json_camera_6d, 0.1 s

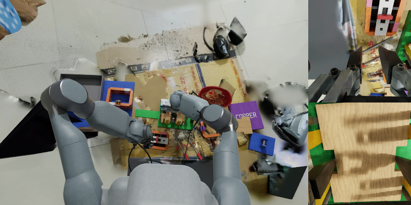R 121 81 1535, -2 32 95, 11 -94 32, 85. L -8 218 1278, 24 33 91, 6 -94 32, 23. Camera 1518, 1 -33 -95
{"right": {"position": [0.121, 0.081, 1.535], "rotation": [-0.994, -0.108, 0.014, 0.107, -0.941, 0.321], "gripper": 0.085}, "left": {"position": [-0.008, 0.218, 1.278], "rotation": [-0.968, 0.024, 0.249, 0.059, -0.945, 0.322], "gripper": 0.023}}

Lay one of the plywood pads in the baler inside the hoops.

{"right": {"position": [0.120, 0.081, 1.535], "rotation": [-0.994, -0.108, 0.014, 0.107, -0.941, 0.322], "gripper": 0.098}, "left": {"position": [-0.006, 0.220, 1.291], "rotation": [-0.964, 0.182, 0.195, -0.114, -0.941, 0.317], "gripper": 0.032}}
